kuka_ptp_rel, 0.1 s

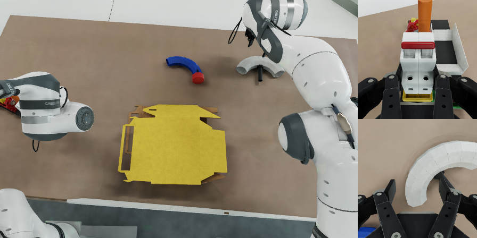R joints 17 48 -14 -56 11 103 48, 756 -275 89, 0 0 -100, -67 -74 0, 70. L joints 112 25 -121 -157 91 106 -138, 422 545 80, 30 79 -53, 93 -37 -3, 39. Camera 8 1 965, 43 2 -90, 7 -100 2

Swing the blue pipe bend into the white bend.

R: GRIP(70.2)
L: PTP_REL {A1 -0.15, A2 -0.28, A3 0.22, A4 0.00, A5 0.05, A6 0.21, A7 -0.21}
L: GRIP(0.0)
